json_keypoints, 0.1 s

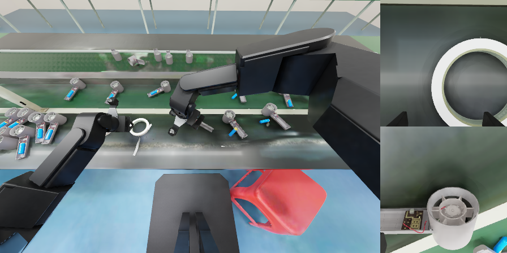R 493 26 86, 27 -10 -96, 55 83 6, 94. L 474 326 62, 42 -2 -91, -1 -100 2, 57. Base. Camera 217 21 511, 48 -1 -88, -1 -100 1
{"right": {"points": [460.7, 37.7, 200.7, 461.4, -22.2, 82.0, 524.0, 73.4, 89.4]}, "left": {"points": [422.7, 328.3, 171.1, 473.2, 287.3, 63.0, 473.9, 364.8, 61.8]}, "base": [0.0, 0.0, 0.000]}

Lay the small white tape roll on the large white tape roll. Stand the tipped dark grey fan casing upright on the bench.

{"right": {"points": [461.2, 40.3, 201.5, 462.8, -19.9, 82.9, 525.1, 76.3, 90.6]}, "left": {"points": [423.6, 329.5, 171.6, 474.3, 289.1, 63.6, 474.8, 366.3, 62.5]}, "base": [0.0, 0.3, 0.000]}
